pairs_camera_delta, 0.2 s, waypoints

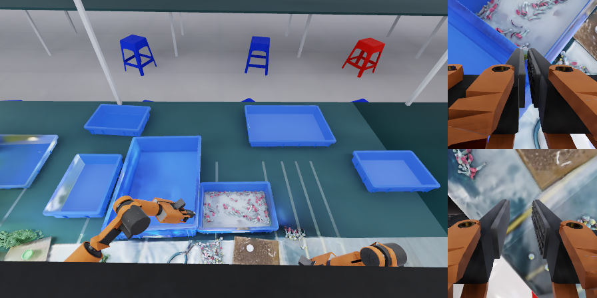R 244 448 751, -34 58 75, 63 -45 63, 23. L -132 258 843, 41 33 85, 64 55 -53, 4. Base. Camera 971, 2 -67 -74

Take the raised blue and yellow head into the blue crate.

R: position x=+51 y=+38 z=-8 rotation rx=-6.3 ry=+22.8 rz=+10.1 grip=+1 | L: position x=-74 y=-47 z=+60 rotation rx=-4.6 ry=-12.9 rz=-3.8 grip=-4 | base forward=+0 left=+0 turn_left=+0.0
